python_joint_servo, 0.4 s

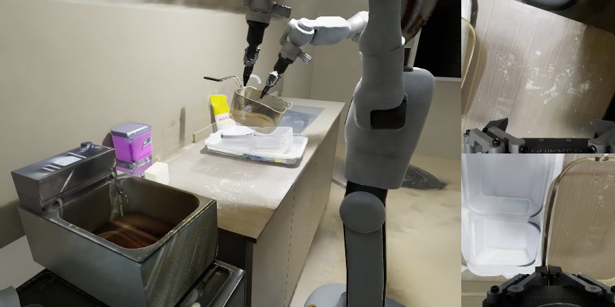R joints -101 -46 90 115 2 31 -61, 462 -129 422, 47 15 -87, -14 99 9, 3. L joints 75 65 -61 -95 -54 -38 84, 401 186 529, 17 2 -98, -31 95 -3, 101. Camera 10 1097 685, 41 -83 -37, -90 -44 0
right.servo_j([-1.760, -0.794, 1.577, 2.013, 0.037, 0.544, -1.069])
right.gripper.move(0.003)
left.servo_j([1.307, 1.134, -1.073, -1.651, -0.935, -0.670, 1.464])
left.gripper.move(0.101)

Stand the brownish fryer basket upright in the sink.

right.servo_j([-1.686, -0.688, 1.512, 2.040, 0.114, 0.504, -1.193])
right.gripper.move(0.000)
left.servo_j([1.285, 1.141, -1.040, -1.648, -0.946, -0.693, 1.450])
left.gripper.move(0.102)
